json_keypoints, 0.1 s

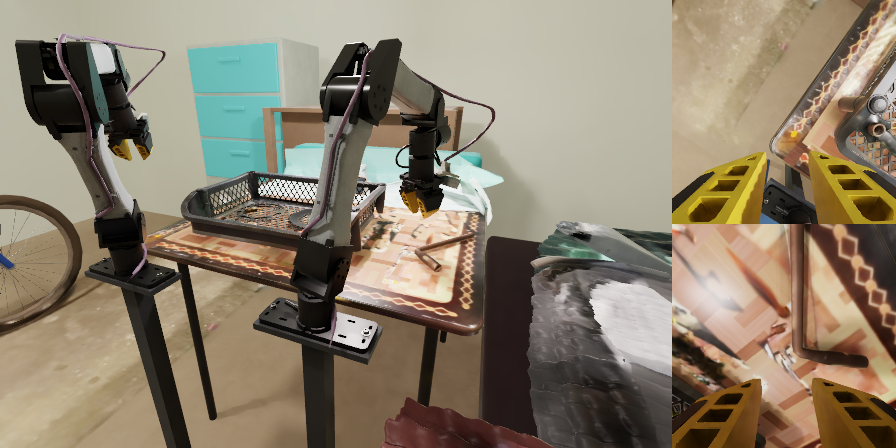R 360 -332 103, 7 -6 -100, -64 -77 0, 37. L 182 385 220, 30 20 -93, 57 -82 1, 31. Camera -414 -449 373, 85 37 -37, 40 -92 -1
{"right": {"points": [351.8, -325.5, 222.9, 378.4, -310.7, 103.4, 342.2, -354.1, 103.3]}, "left": {"points": [146.0, 360.5, 331.9, 197.1, 363.7, 220.4, 167.9, 405.7, 220.0]}}

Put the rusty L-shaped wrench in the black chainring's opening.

{"right": {"points": [356.6, -342.5, 213.2, 388.0, -331.4, 94.6, 352.8, -374.9, 94.4]}, "left": {"points": [146.2, 360.6, 332.1, 197.4, 363.5, 220.6, 167.9, 405.9, 220.1]}}
